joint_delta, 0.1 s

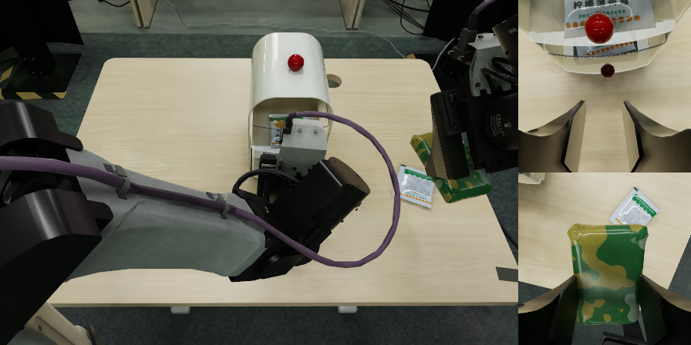R joints 35 72 65 -49 11 17, 255 -157 184, 56 15 -82, 26 -97 0, 58. L joints -59 94 42 9 -47 -32, 284 58 67, 88 -4 -47, -7 -100 -5, 40. Camera -42 107 567, 59 -1 -81, -1 -100 1

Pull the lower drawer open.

R500500500500500500493 L510522486590496521499
